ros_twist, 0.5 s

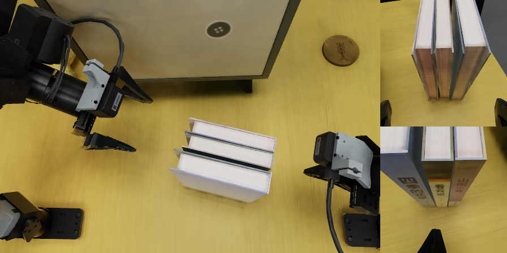R 89 -170 227, 16 66 -73, 97 -24 0, 0. L 166 126 262, -21 -83 -52, -97 24 1, 88. Camera 3 7 713, 33 6 -94, 2 -100 -5

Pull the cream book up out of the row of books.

right_twist: {linear: {x: 0.013, y: 0.071, z: -0.030}, angular: {x: 0.01, y: 0.00, z: 0.00}}
right_gripper: {position: 0.000}
left_twist: {linear: {x: -0.005, y: 0.005, z: -0.036}, angular: {x: -0.14, y: 0.03, z: -0.03}}
left_gripper: {position: 0.071}
